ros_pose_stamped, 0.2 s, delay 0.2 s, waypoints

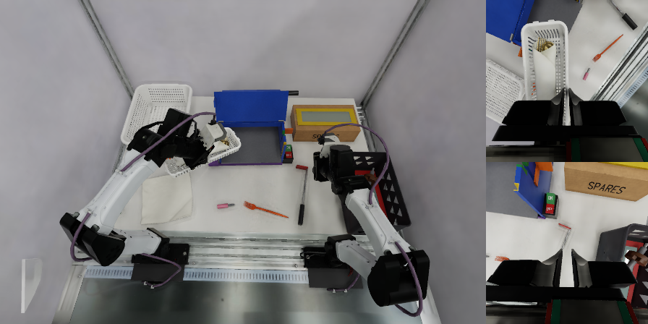R 290 -257 139, 75 14 -65, 18 -98 0, 18. L 254 142 254, 39 -51 -77, -85 -52 -9, 6. Camera -171 2 960, 51 2 -86, 3 -100 0
right_pose: {position: {x: 0.2902, y: -0.2567, z: 0.1391}, orientation: {x: -0.904, y: -0.084, z: -0.417, w: 0.038}}
right_gripper: {position: 0.0180}
left_pose: {position: {x: 0.2540, y: 0.1417, z: 0.2542}, orientation: {x: 0.814, y: -0.472, z: 0.313, w: 0.129}}
left_gripper: {position: 0.0065}

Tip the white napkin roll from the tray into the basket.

right_pose: {position: {x: 0.2903, y: -0.2572, z: 0.1388}, orientation: {x: -0.905, y: -0.083, z: -0.416, w: 0.037}}
right_gripper: {position: 0.0170}
left_pose: {position: {x: 0.2788, y: 0.1970, z: 0.2834}, orientation: {x: 0.854, y: -0.392, z: 0.330, w: 0.086}}
left_gripper: {position: 0.0000}
